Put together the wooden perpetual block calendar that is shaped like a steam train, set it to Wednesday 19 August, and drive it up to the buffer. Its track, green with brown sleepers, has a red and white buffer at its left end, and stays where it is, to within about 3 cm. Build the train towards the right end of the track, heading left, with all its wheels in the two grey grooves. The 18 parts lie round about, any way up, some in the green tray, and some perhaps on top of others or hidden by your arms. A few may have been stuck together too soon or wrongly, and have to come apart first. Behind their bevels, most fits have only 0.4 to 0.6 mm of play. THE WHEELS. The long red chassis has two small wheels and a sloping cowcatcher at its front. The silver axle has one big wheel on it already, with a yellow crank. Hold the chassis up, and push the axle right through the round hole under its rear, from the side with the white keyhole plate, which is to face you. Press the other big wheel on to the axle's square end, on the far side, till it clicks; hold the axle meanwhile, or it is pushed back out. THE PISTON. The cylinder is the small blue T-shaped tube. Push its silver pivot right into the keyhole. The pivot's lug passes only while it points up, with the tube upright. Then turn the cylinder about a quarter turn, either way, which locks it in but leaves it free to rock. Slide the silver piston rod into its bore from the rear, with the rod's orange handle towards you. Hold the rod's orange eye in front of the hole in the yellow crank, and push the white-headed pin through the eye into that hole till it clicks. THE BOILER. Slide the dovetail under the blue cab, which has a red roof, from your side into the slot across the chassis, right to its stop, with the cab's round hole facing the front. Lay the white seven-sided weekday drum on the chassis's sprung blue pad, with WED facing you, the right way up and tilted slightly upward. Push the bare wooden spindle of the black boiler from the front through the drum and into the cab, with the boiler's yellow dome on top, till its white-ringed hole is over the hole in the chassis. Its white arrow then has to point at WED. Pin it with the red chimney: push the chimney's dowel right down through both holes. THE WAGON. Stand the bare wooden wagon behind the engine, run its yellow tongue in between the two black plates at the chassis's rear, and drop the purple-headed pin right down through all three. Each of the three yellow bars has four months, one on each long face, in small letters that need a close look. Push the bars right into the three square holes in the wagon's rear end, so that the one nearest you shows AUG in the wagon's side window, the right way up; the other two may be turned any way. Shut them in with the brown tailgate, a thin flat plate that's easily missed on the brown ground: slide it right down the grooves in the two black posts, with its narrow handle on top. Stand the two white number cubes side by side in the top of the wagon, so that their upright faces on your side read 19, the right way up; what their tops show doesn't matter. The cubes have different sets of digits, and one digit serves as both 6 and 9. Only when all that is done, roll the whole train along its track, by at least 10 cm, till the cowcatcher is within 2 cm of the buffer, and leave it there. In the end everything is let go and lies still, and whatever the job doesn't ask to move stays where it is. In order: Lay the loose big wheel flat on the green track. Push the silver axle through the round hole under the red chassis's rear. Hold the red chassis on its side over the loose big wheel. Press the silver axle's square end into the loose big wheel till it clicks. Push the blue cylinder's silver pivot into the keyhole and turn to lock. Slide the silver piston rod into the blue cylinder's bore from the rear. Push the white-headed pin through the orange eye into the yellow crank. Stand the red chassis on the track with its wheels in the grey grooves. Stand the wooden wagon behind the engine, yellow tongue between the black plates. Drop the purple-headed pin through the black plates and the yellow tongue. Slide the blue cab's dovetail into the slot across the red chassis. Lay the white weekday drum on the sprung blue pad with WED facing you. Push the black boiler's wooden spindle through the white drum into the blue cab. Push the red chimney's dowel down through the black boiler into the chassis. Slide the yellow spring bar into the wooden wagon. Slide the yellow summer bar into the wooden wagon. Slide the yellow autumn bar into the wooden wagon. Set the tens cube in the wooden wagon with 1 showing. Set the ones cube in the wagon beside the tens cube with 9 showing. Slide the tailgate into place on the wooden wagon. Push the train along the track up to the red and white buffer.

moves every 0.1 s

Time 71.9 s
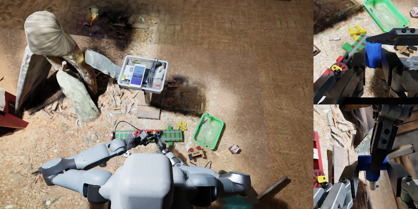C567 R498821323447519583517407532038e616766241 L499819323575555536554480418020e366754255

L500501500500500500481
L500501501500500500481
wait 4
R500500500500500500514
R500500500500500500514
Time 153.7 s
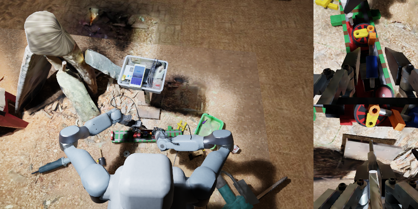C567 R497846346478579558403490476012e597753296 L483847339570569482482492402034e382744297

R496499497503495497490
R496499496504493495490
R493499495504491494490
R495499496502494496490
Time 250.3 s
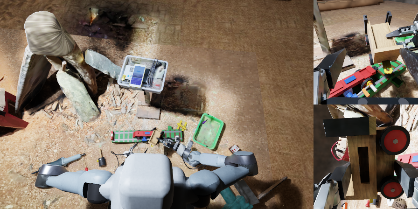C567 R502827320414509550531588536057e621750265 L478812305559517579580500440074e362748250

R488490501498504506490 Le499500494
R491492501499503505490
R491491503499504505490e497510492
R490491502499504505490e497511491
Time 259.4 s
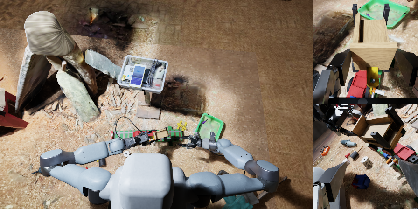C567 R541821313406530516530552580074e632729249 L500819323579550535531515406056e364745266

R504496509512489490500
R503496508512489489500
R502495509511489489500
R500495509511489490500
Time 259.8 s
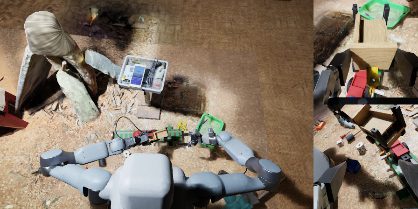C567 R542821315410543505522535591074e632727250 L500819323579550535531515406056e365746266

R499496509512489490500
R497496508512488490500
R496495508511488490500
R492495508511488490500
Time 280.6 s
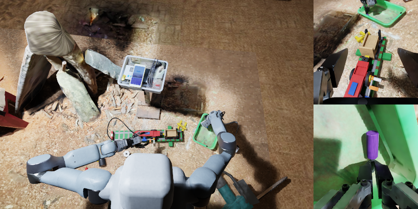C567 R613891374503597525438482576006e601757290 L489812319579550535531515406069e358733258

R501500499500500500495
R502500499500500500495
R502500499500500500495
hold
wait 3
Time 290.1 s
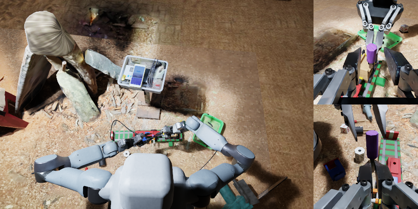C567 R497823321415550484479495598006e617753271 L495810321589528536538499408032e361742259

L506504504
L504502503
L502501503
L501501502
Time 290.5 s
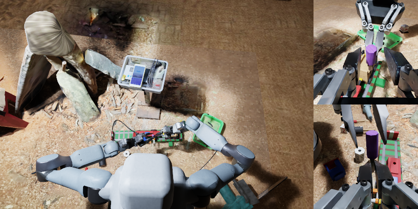C567 R497823321415550484479495598006e617753271 L497811322589529536538499408032e362744259

L500500502500499501468
L500500502500499501468
L501499500500500500479
L501499500500500500487
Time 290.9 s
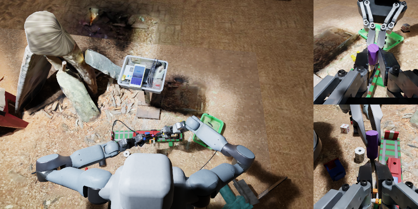C567 R497823321415550484479495598006e617753271 L496811322588530537539499408013e362744259

L501499500500500500487
L501499500500501500487
hold
hold
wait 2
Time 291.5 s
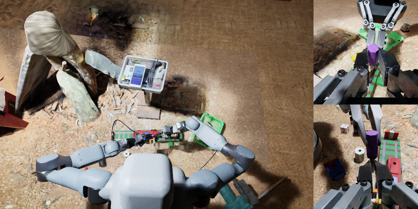C567 R497822321415550484479495598006e617753271 L496811322588530537539499408013e362744260

hold
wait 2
R500501500500500500514
R500501500500500500514
R500500500500500500511
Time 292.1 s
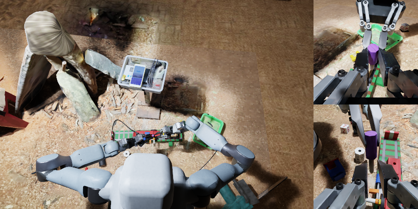C567 R497822321415550484479495598017e617753271 L497811322588530536538499408013e362744260

hold
hold
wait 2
R507497501
R512493502
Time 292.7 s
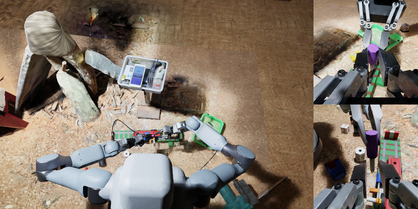C567 R498822321415550484479495598018e618752270 L497811322588530536538499408013e362744260

R519489505
R522486505
R515491504
R505497502
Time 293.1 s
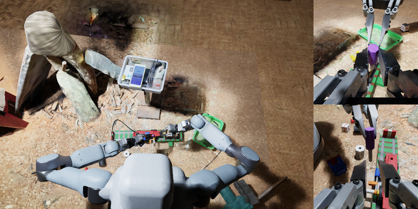C567 R505818323415550485479495598018e620748268 L497811322588530536538499408013e362744260

hold
hold
R505496500 L503514506499501502490
R510493501 L507527511498502504490
R515491504 L507535515498502506490
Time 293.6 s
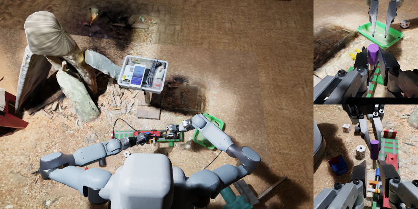C567 R507817323415550484479495598018e621747268 L499817325588533534537499407013e365748263

R509494503 L503523510499501504490
R504498502 L503524509499502504490
L505531511498503505490
L506537515498503506490
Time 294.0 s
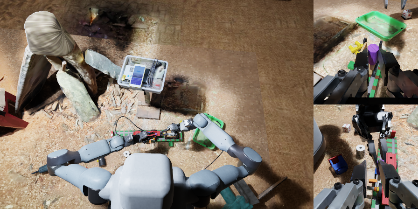C567 R509816324415550484479495598018e622746267 L502827329587538531534499406013e369754267

L502524510498502504490
L502524509498502504490e511514505
L504529511498502505490e514517507
L505530512498501505490
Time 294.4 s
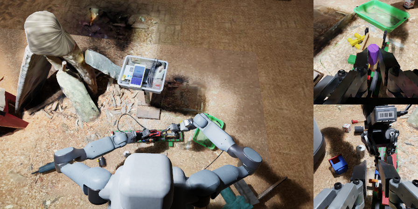C567 R509816324415550484479495598018e622746267 L505837333586544527531498405013e375760271

L502525509498501504490
L501520508499502503490
L500518506499502503490
L500516505499501503490
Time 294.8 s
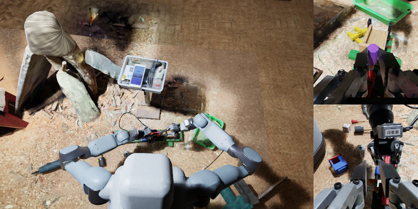C567 R509816324415550484479495598018e622746267 L507844337585547525529498404013e379763274

L500512503
L500510501
L500510501499501502490
L500510502
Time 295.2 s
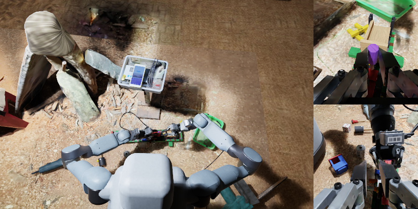C567 R509816324415550484479495598018e622746267 L508847338584549524529498404013e381765275

L500509503
L499510502500501502490
L499507500
L499504499
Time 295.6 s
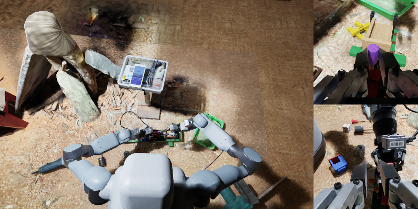C567 R509816324415550484479495598018e622746267 L508848339584549524528498404013e382765277

L498503498
L498503498
L499503498
L499503498
L499503498
L499503498
L498503498
L498502499
L499502500
hold
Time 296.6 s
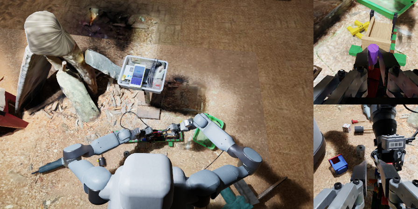C567 R509816324415550484479495598018e622746267 L508849339583550524528498404013e382766277

hold
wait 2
L503502500
L508503501
L509504502
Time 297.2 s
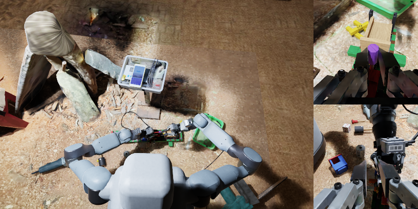C567 R509816324415550484479495598018e622746267 L510850339584550523528498404013e383767277

L507503503
L505503503
L506503503
L506503503
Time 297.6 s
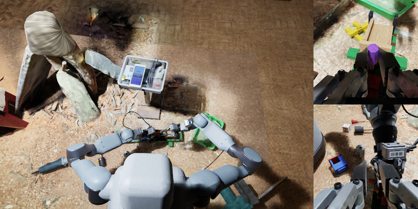C567 R509816324415550484479495598018e622746267 L513851339583550523528498404013e386768278

L505503503
L503502502
hold
hold
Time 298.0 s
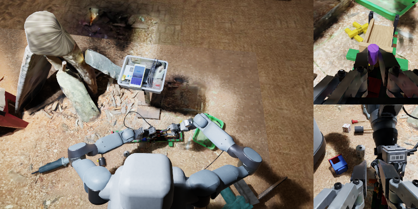C567 R509816324415550484479495598018e622746267 L514852340583550523528498404013e387769279

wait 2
L500501500
L500502500
hold
L501501500
L501501500500500501490
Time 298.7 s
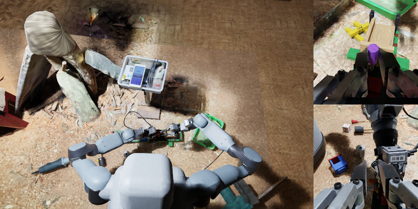C567 R509816324415550484479495598018e622746267 L514852340583551523528498404013e387769279

hold
L501500499
L502500499
L502500499
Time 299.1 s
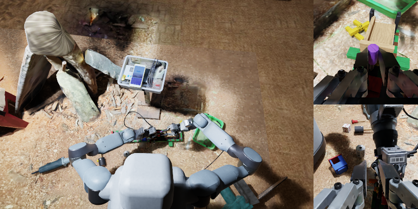C567 R509816324415550484479495598018e622746267 L514853340583551523528499404013e387769279

hold
L500501500
hold
L500501500
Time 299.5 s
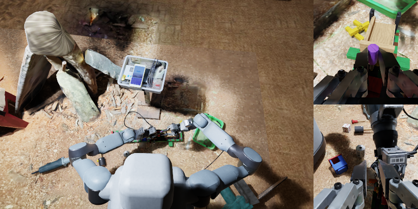C567 R509816324415550484479495598018e622746267 L514853340583551523528499404013e388769279

L500501499
L501502499
L501502499
L500502499
L499503499
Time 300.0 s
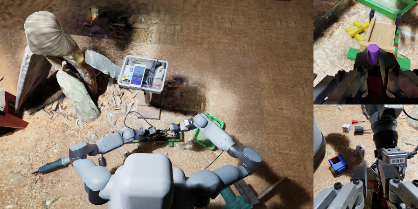C567 R509816324415550484479495598018e622746267 L515853340583551524528499404013e388770279

L499503499
L499503499
L500503499
L500503499
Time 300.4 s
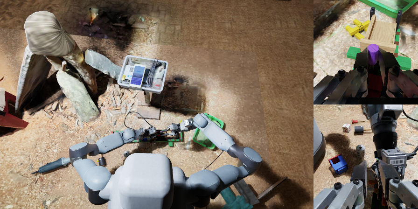C567 R509816324415550484479495598018e622746267 L514854340583551524528499404013e388770279

L500503499
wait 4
L500499499
hold
hold
L499499499
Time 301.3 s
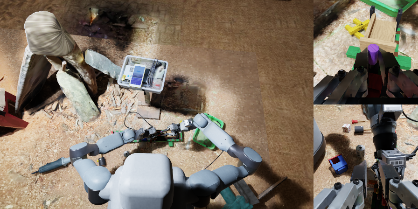C567 R509816324415550484479495598018e622746267 L514855340583551524528499404013e388770279

L499499499
L499499499
L499499499
L499500498
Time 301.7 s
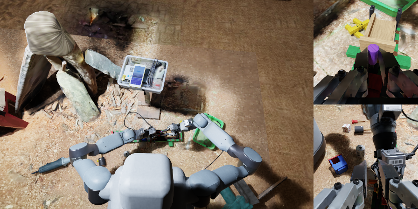C567 R509816324415550484479495598018e622746267 L514855340583551523528499404013e388770279

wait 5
L500501500
hold
L500502500
L500502500
L500502500
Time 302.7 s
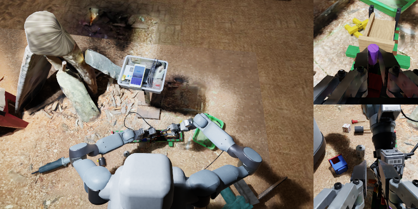C567 R509816324415550484479495598018e622746267 L514855340583551523528499404013e388770279

L500502500
L500503500
L500502500
L500502500
hold
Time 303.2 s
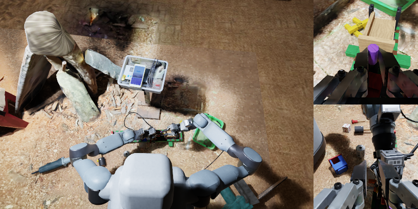C567 R509816324415550484479495598018e622746267 L514856340583551523528499404013e388770279

L500502500
L500502500
L500503500
L500503500
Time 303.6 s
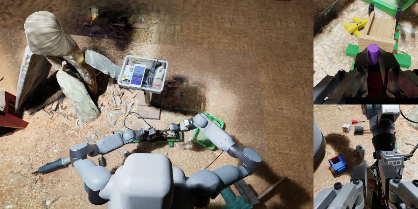C567 R509816324415550484479495598018e622746267 L514856340583551524528499404013e388770279

L500502500
hold
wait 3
L500501500500500500514
L500500500500500500507
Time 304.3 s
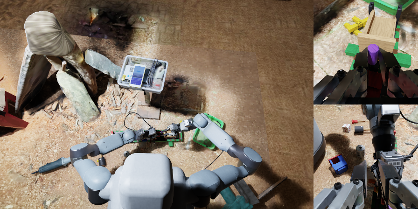C567 R509816324415550484479495598018e622746267 L514857339583551523528499404017e389771279

L500500501500500500505
hold
hold
hold
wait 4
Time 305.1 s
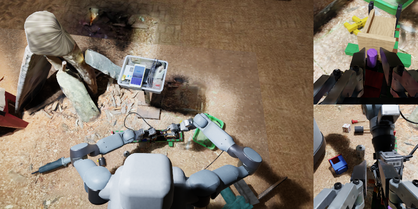C567 R509816324415550484479495598018e622746267 L514857339583551523528499404020e388770279

L491491498500500500540
L481483495500500500540
L478477492500499501540
L482475489499498502536
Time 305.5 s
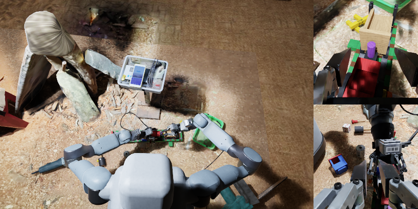C567 R509816324415550484479495598018e622746267 L506852337581553524529498404067e382766276

L486488480496496505524
L485503473495495508513
L487509469494495508500
L486511468493495508500
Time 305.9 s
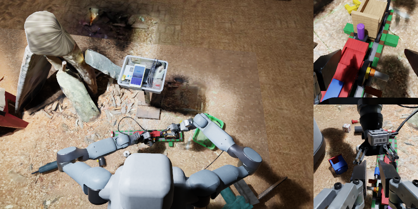C567 R509816324415550484479495598018e622746267 L499853329573563526537496407085e376761271

L485511468494494509500
L485510470494495508500e493500482
L486510468493495508500e494501482
L483511471494493509500
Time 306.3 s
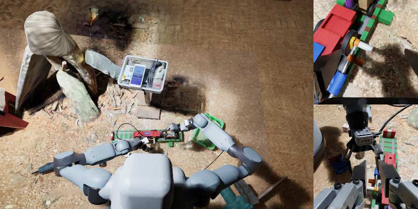C567 R509816324415550484479495598018e622746267 L493858319563573526544494410085e373761266

L486510471495494508500
L486510470494495508500
L484511469493494509500
L485511471494494508500
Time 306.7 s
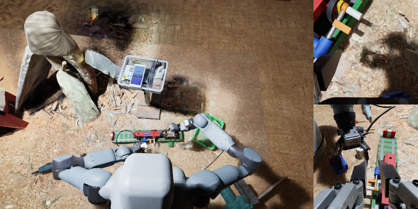C567 R509816324415550484479495598018e622746267 L486864307549584524554493416085e372761261

L485511471494495508500
L482512470494494509500
L485510472494494508500
L486510471494494508500e502502501
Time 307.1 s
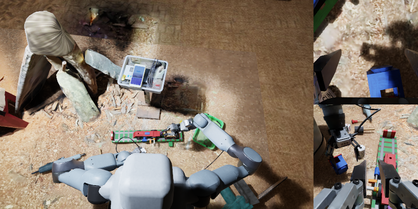C567 R509816324415550484479495598018e622746267 L478869296535591520562494422085e372763258

L485510473494494509500e503503504
L486510474495496508500
L494505484497498504500
L494505484497498504500
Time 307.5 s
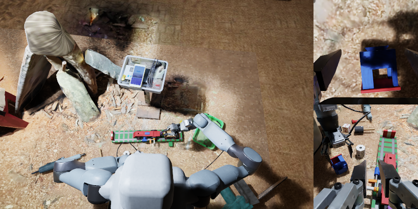C567 R509816324415550484479495598018e622746267 L473873288525595517567495426085e373764258

L493505486497497505500e503500511
L494505485497497504500e502498515
L494503491499499503500
L495503492498499503500
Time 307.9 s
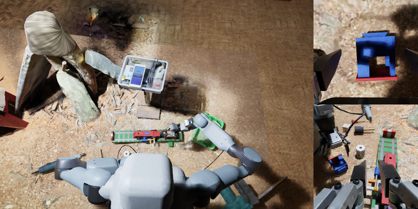C567 R509816324415550484479495598018e622746267 L470874284520597515570497428085e374764261

L497503492498499502500
L497502493499499502500e502497514
L495503493499499502500e502495518
L496502496499500502500
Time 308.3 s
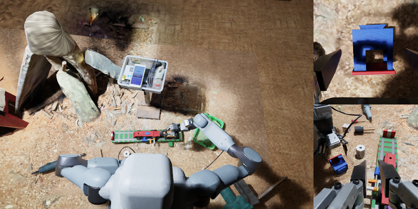C567 R509816324415550484479495598018e622746267 L469876281517598512571497430085e375764265

L496502496
L497502498
L498501499e502499508
Le502499508
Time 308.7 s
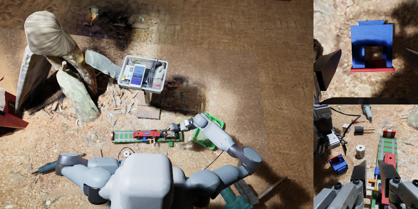C567 R509816324415550484479495598018e622746267 L468876280516598512571497430085e375763266

hold
hold
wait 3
L503509502500499501500
L505517503
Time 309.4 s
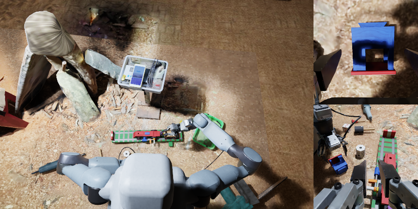C567 R509816324415550484479495598018e622746267 L469878281515598512572498430085e376764268

L504519503500498501500
L501517502e509504513
L501513501e508501515
L499511503
